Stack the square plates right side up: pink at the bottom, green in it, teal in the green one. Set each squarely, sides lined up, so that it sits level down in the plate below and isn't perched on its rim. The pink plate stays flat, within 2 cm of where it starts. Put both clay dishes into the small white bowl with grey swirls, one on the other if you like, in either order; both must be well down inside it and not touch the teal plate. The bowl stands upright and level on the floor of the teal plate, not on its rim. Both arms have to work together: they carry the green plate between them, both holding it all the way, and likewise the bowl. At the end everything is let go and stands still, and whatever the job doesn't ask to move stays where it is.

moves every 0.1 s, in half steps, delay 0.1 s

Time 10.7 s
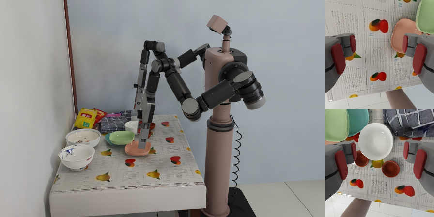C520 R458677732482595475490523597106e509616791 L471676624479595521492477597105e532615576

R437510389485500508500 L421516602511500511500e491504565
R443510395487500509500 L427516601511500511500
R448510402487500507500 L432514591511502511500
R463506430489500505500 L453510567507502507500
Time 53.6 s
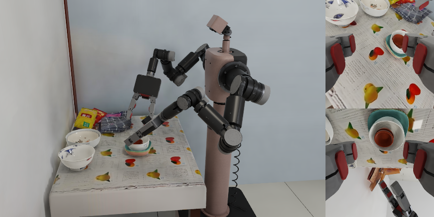C520 R468670673477582447597516484106e514623769 L468667614447563557561481577106e570636539

hold
hold
hold
hold
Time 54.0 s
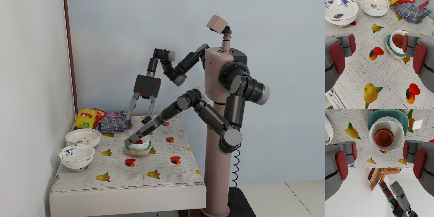C520 R468670673477582447597516484106e514623769 L468667614447563557561481577106e570636539

hold
hold
hold
hold
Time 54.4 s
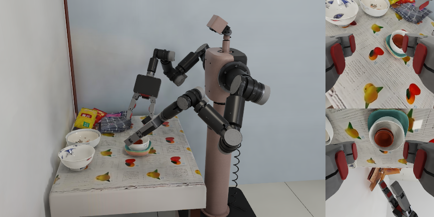C520 R468670673478582447597516484106e514623769 L468667614447563557561481577106e570636539

hold
hold
hold
hold
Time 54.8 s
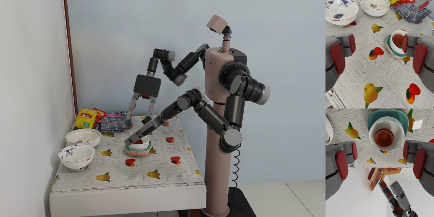C520 R468670673478582447597516484106e514623769 L468667614447563557561481577106e570636539

done
